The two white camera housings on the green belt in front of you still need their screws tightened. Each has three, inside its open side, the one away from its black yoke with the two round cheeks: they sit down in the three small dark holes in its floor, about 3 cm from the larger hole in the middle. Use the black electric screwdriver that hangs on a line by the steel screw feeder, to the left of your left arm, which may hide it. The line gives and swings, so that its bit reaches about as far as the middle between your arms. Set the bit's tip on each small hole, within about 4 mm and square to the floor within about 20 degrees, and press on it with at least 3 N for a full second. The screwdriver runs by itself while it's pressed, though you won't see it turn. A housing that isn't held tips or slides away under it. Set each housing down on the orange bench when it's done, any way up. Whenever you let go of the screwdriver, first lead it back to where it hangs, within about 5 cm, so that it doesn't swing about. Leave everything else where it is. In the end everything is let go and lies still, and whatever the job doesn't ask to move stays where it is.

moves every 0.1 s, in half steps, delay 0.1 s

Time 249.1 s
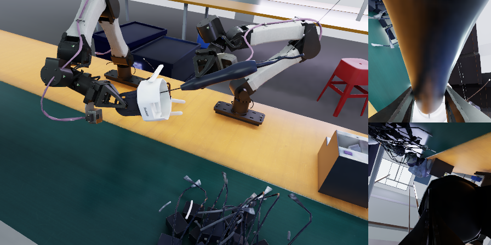C536 R465602404591528470518539590003 L518587417467527409460409488035

R502504502 L505498492492490495490
R502502502 L505496492492490497490
R502502502 L505496494492492497490
R502502502 L503496494492492497490
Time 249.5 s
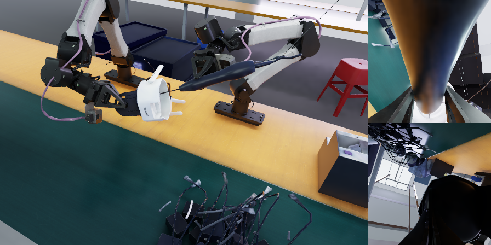C536 R465602404591528469518539590003 L517587416468527409460409488035

R502502504 L503496494494492497490
L505494494494492497490
L507494495494492497490
L507494495494494499490
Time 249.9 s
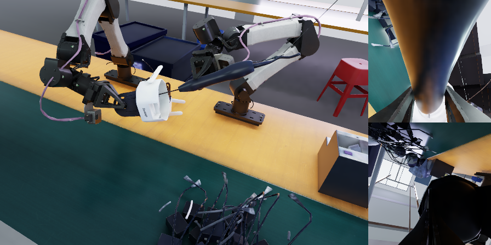C536 R464602404591528469519539590003 L517588416469526409459409488035

L509494495494494499490
L509494495494494499490
L509494495494494499490
L509494495494494499490
L513494493494494499490
L517496494494494497490
L515500493496494498490
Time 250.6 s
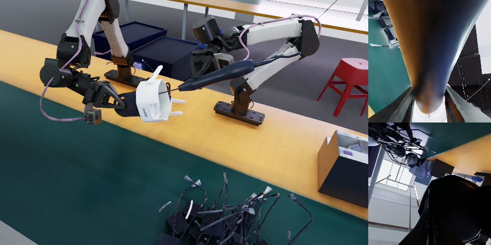C536 R464603404591528469519538590003 L516587416469525408460409488035

L513504493496496496490
L513506495496496496490
L513506495499496494490
L515508493499494494490
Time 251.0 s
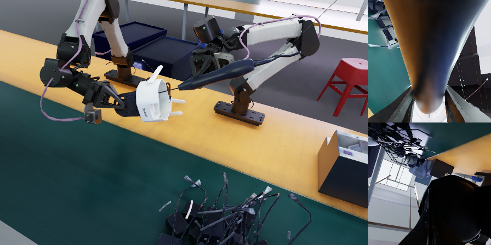C536 R464603404591528469519538590003 L516586416469525408460409489035

L513508495499496494490
L510508497499496494490
L508506497
L508504497
L506504499
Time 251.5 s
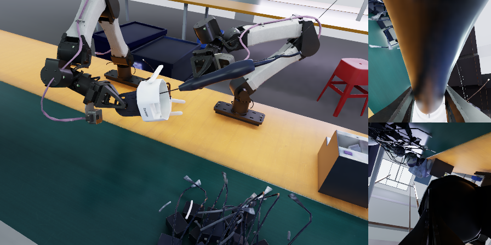C536 R464602404591528470519538591003 L517587416469524408460409489035

L506504499
L504504498
L502504498
hold
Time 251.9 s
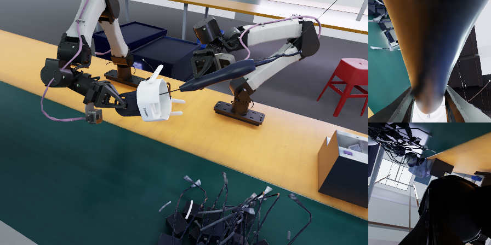C536 R464602404591528470519538591003 L517587416470524408459409489035

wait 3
L496504500
L492508497
L492506499
L492502499
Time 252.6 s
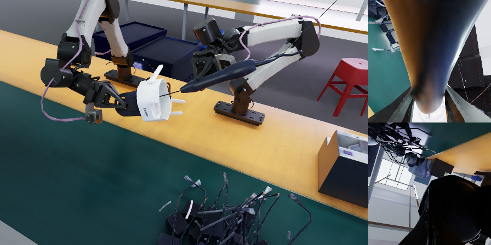C536 R464602404591528470519538591003 L518588416472525407458410489035

L490496501501502506490
L490496501501502506490
L490496501501502506490
L490496501501504506490
L490496503501504506490
L492496501501502506490
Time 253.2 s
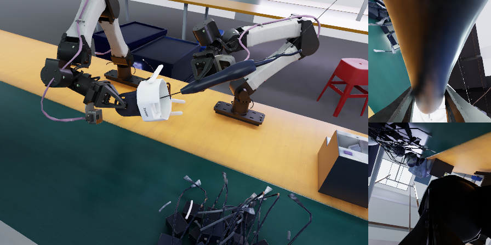C536 R464602404591528470519538591003 L518588415472525407457410489035

L494496501501502506490
L494498501
L494498501
L494498501
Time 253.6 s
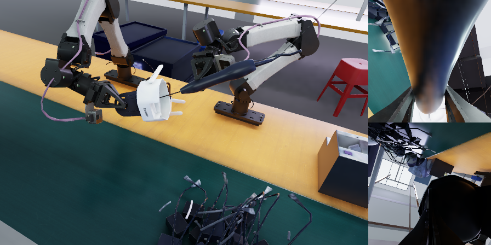C536 R464602404591528470519538591003 L518588415472524407457410489035

L496498502
L496500502
hold
L492500503
L486502505
L481502506
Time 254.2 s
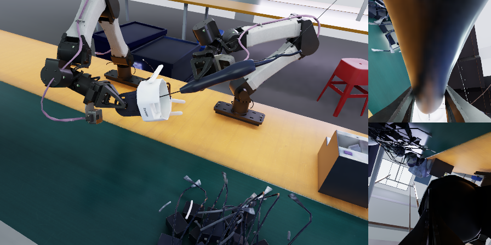C536 R464602404591528470519538591003 L518588415472524407458410489035

L486498505
L489494505
L491492505
L491490505
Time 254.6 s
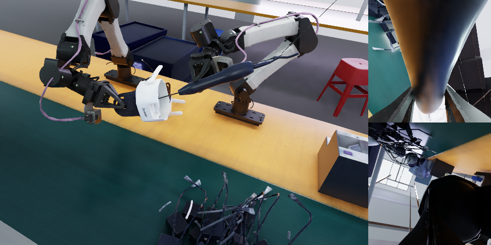C536 R464602404591528469519538590003 L517589415473525407459410488035

L491492505
L491490505
L491490505
L491492505
L497488506
L503486506
L503486506
L501490506
L499490506
L499490506
L499490506
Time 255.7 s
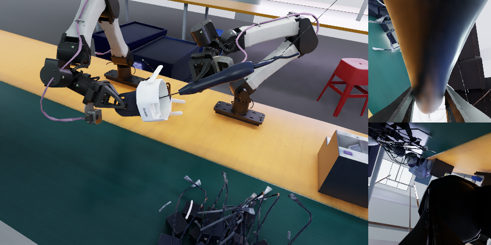C536 R464602404591528469519538591003 L517589415473525407459410488035

L499490506
L499490506
L498492504
L498494502
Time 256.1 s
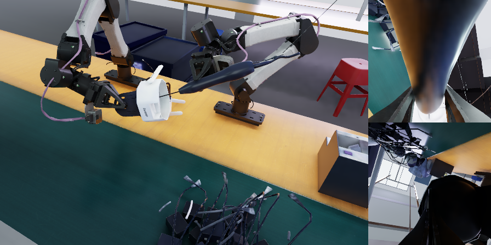C536 R464602404591528469519538591003 L517588416472525407459409488035

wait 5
L496502502
L494504501
L494504501
L494502501
L496500502
L496500502
L496500502
L496500502
L496502502
L496502502
L502502500
L508502501
L510504501
L508506501
L508510499
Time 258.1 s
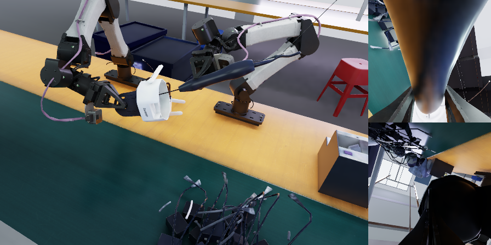C536 R464602404591528469519538591003 L517587416471524407461409489035

L508512497499498494490
L506512497499498494490
L506512497499498494490
L506512497499498494490
L506512497499498494490
L506512497499498494490
L504508498
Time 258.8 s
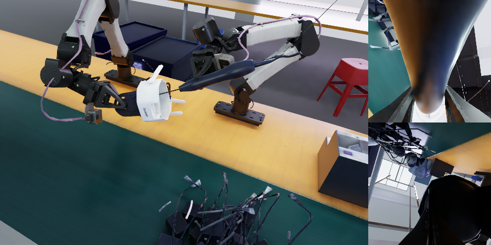C536 R464602404591528469519538591003 L517587416471524407460409489035

L502504498
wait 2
L496502500
L490502499
L490500499
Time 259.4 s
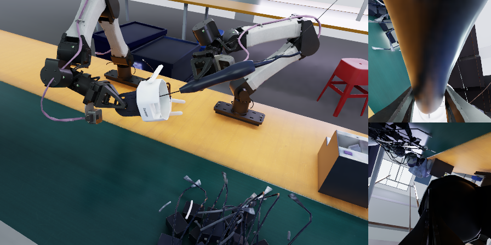C536 R464602404591528469519538591003 L517588416471524407459410489035

L492500499
L494498499
L496498500
L496498500
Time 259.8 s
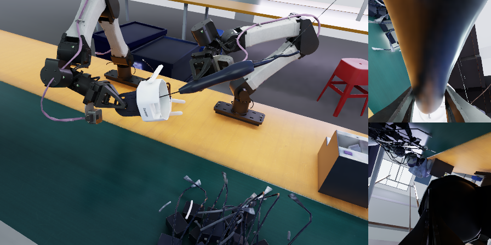C536 R464602404591528469519538591003 L517588416472524407458410489035

L496498500
L496498500
L496498500
L496498502
L492498501
L488500503
L484500504
L479500506
L475498508503504506490
L473496510503504508490
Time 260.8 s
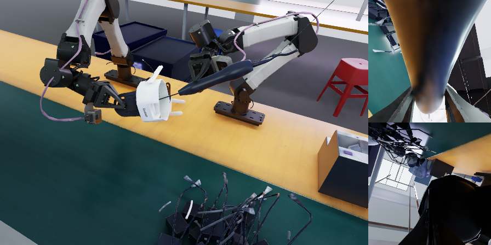C536 R464602404591528469519539590003 L517589415475523406456411489035

L475494512503506508490
L475492512505508509490
R504498500 L477492512505510511490
R504498500 L477492512505510511490
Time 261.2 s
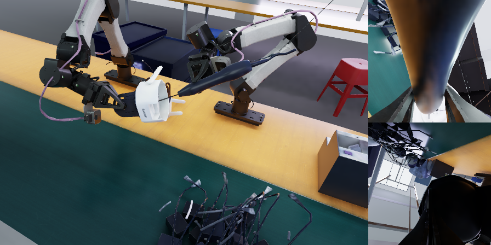C536 R464603404591528469519539590003 L516590415477523405456411490035

R504498500 L477492512505510511490
R504498500 L477492512505510511490
R504498500 L477492512505510511490
R504498500 L477492512505510511490
L485488509505510511490
L491486507505510511490
L497486508505510509490
L499486506505510507490
L504490504507508507490
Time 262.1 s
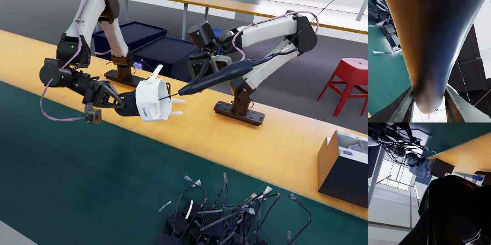C536 R464602404591527469519537591003 L517589415476522406456411490035

R498504498 L506492503506508505490
R494504497 L508492501506508505490
R490504495 L506494503506506503490
R488504495 L502498502504506500490
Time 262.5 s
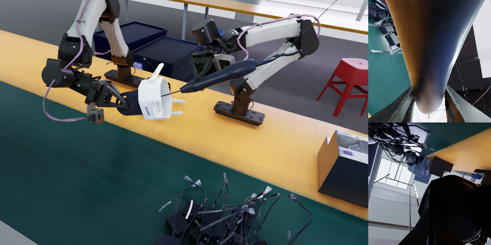C536 R465602405592526471518537591003 L518587415474523406459409490035

R488504495 L500502502504504496490
R488504495
R490504495 L500502504
R494504495 L500500504
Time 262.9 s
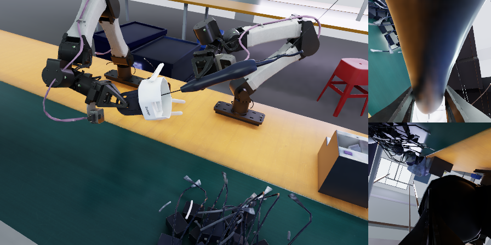C536 R466602405592527471518537591003 L518587415473523407460409490035

R494504495
R496504498
R496504498 L498496502
R496506498 L498496500
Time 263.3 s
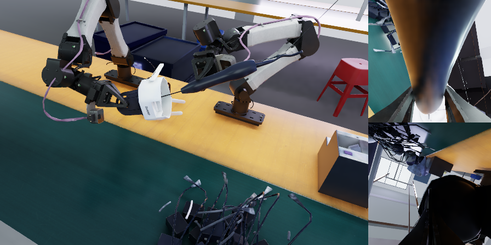C536 R466602405592527471518538591003 L518588415472525407458410488035

R496506498 L500496500
R496504498 L500496500
R496504498 L500496500
L500496500
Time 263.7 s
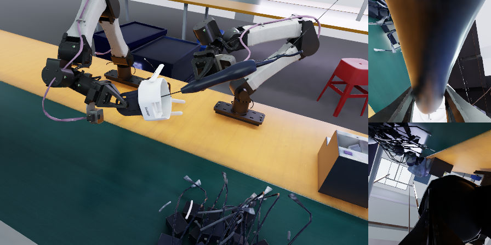C536 R465602404592527470518538591003 L518588415472525407457410488035

L500496500
L500496500
L500496500
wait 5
L496498500
L490498501
L492498501
L494498499
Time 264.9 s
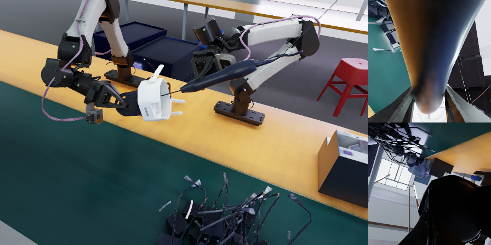C536 R465602404591528470518538591003 L518587416471525408458410488035

hold
hold
hold
hold
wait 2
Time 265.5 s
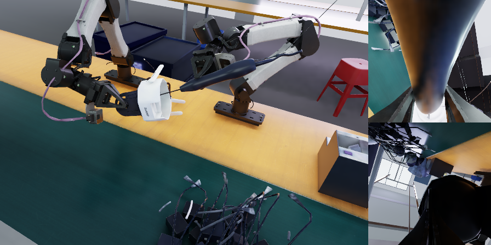C536 R465602404591528470518538591003 L518587416471525408459410489035

hold
hold
hold
L496506500
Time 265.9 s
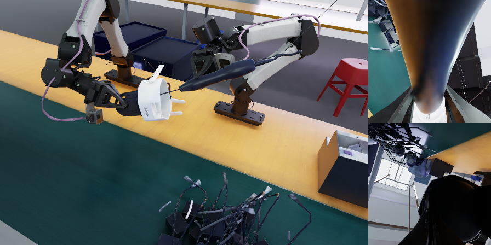C536 R465602404591528470518538591003 L517587416471524407459409489035

L490508501
L488508501
L492508503
R504500502 L494506503
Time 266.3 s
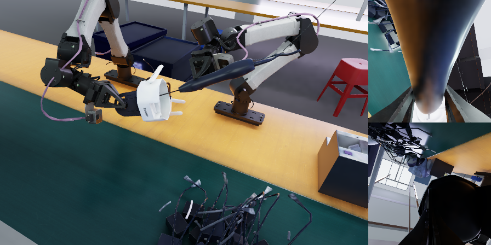C536 R464602404591528469519538590003 L517587415473524407459410489035

R504500502 L494504503
L493504505
L493504505
L496504504
L496504504
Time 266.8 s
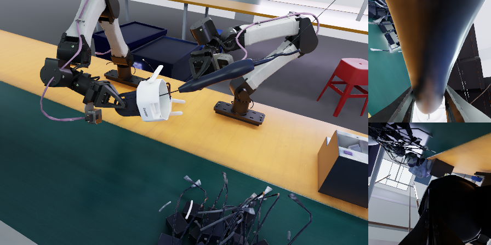C536 R464602404591528469519538590003 L517587415473524407459410489035

L496504504
L496504504
L496504504
L497504506
L499506508
L499506508
L499508506
L500510504
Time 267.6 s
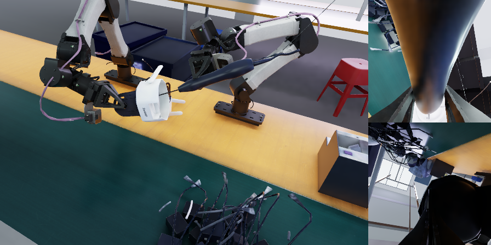C536 R464602404591528469519539590003 L516587416473523407459409489035

L500508504
L500508504
L500510504
L500510504
L500510504
L504508502
L510508501
L510508501
L510508501
L510512501
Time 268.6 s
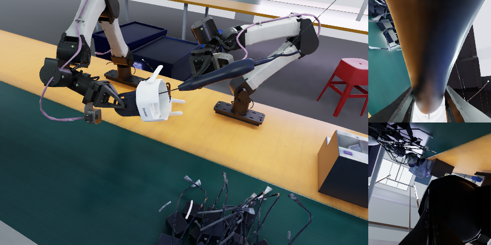C536 R464602404591528469519539590003 L516586416471523407461409489035

L510514499501500494490
L510514499501500494490
L510514499501500494490
L506512499
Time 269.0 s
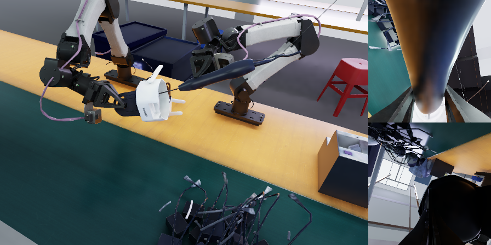C536 R464602404591528469519538590003 L517587416471523407460409489035

L504508498
L502508500
L502506500
L502506500
L502504500
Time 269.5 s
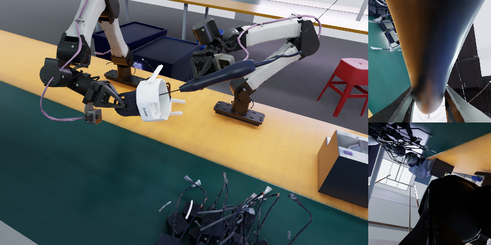C536 R464602404591528469519538590003 L517587416472524407460409489035

hold
hold
hold
hold
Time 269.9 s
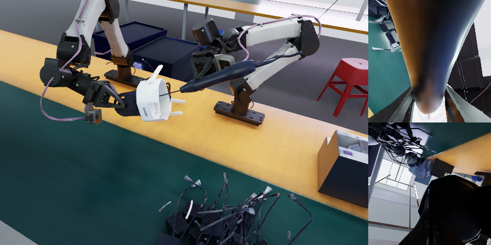C536 R464602404591528469519538590003 L518588416472524407459409489035

L494500499
L488502499
L486500499
L486498499
L488496499
L490492499
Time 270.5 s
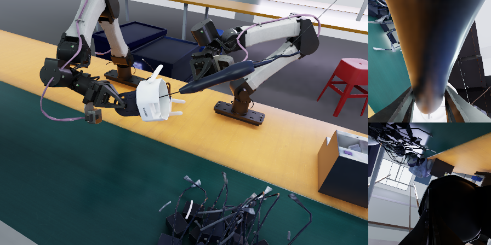C536 R464602404591528469519538590003 L517589416472525407458410489035

L492490499
L492490499
L492490499
L492492499
L492492499
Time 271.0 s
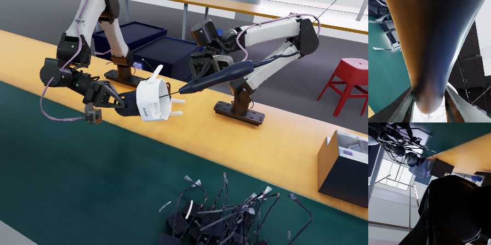C536 R464602404591528469519538590003 L517589416472525407458410489035

L494492499
L494492499
L496492500501498508490
L498490500501496512490
L498490500501496512490
L498490500501498512490
L498490500501498512490
L498490500501498512490
L498490500501498512490
L498490500501498510490
L498490500501498510490
L498490500501498510490
L498488498501496514490
L500488498500494518490
L500488498500494518490
L500488498500494516490
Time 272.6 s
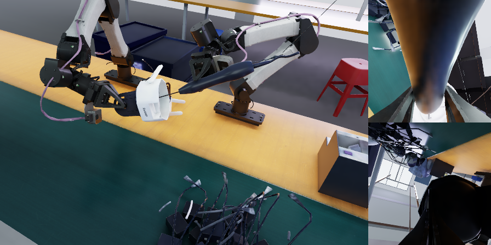C536 R464602404591528469519538590003 L517589416473524407459410488035

L500488498501494514490
L500488500501496514490
L500488500501496512490
L500488500499496512490
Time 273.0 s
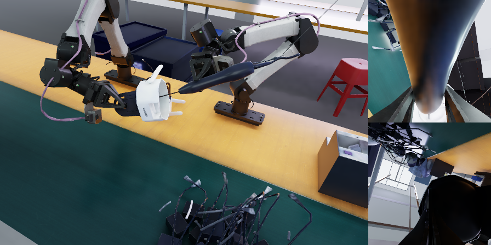C536 R464602404591528469519538590003 L517589416473524407460409488035

L498488500499498510490
L498488500499498508490
L498490500499498506490
L498490500
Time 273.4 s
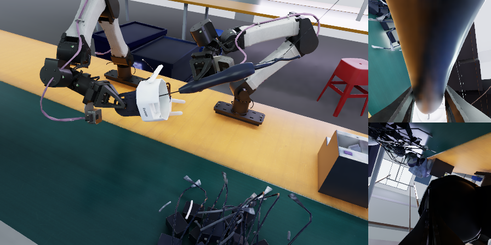C536 R464602404591528469519538590003 L517589416474524407463408487035

L498490500
L500494500
hold
hold
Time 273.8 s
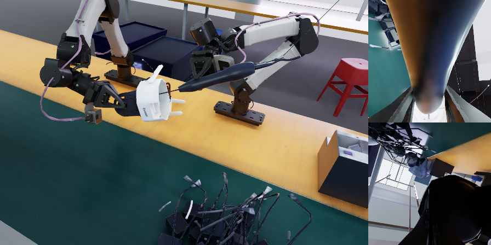C536 R464602404591528469519538590003 L517588416474523406465407487035

hold
L498500500499502494490
L498500500497504486490
L498500500497504488490
L498500500497504488490
L500504500497504488490
L500504500497504488490
L500506500497504488490
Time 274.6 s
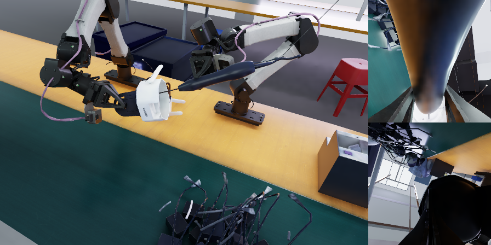C536 R464602404591528469519538590003 L517587416474522406465407488035

L500508500499504486490
L500508500499504488490
L502510500499504488490
L502510500499504488490
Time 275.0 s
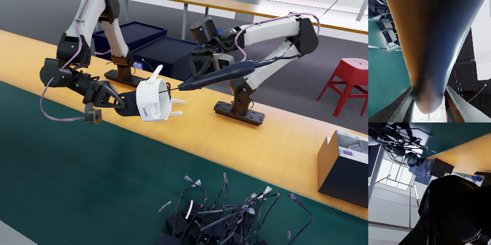C536 R464602404591528469519538590003 L516586415473522406465407488035

L500512500499504488490
L500514500501504488490
L500514500501504488490
L502514500501504488490
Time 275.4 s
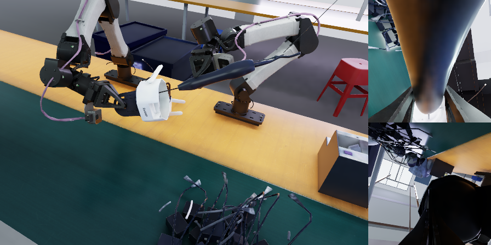C536 R464602404591528469519538590003 L516586415473522406464407489035

L502514500501504488490
L502514500501504490490
L500516500501504488490
L500516500501504488490
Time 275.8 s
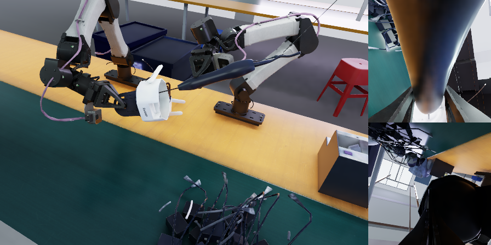C536 R464602404591528469519538590003 L516586415473521406464407489035

L500516502501502490490
L502516502503502490490
L502514502503502490490
L506514503503502492490
L508514503503502492490
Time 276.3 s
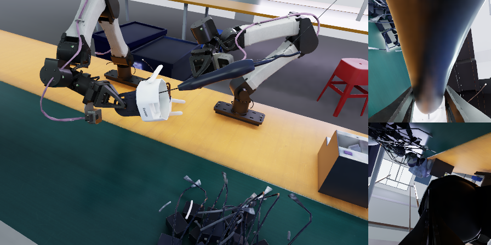C536 R464602404591528469519538590003 L516586415473522406463408489035

L506512503501502494490
L504512502501502494490
L504512502
L504512500
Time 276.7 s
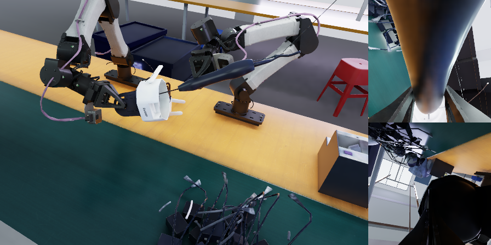C536 R464602404591528469519538590003 L516586415473522406461408489035

L504512500
L504510500
L504508500
L502506500
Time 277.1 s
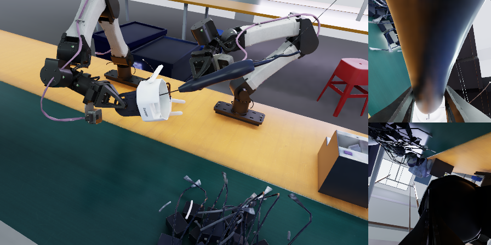C536 R464602404591528469519538591003 L517587416473523407460409489035

L502504500
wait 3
L496500502
L492500503
L492500503
L494496501
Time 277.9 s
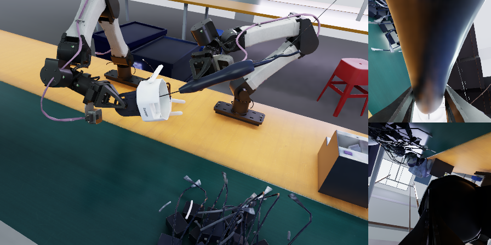C536 R464602404591528470519538591003 L517588416473523407459410489035

L494494501
L494494501
L494494501
L494494501
L494494501
L494494501
L489494505
L483494506
L483494506
L486490505
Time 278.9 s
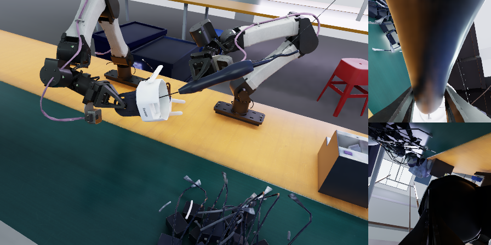C536 R464602404591528469519538590003 L517589416474524406457410489035

R504498500 L487486505501500508490
R504498500 L487484505501502508490
R504498500 L487484505501502508490
R504498500 L487484505501502508490
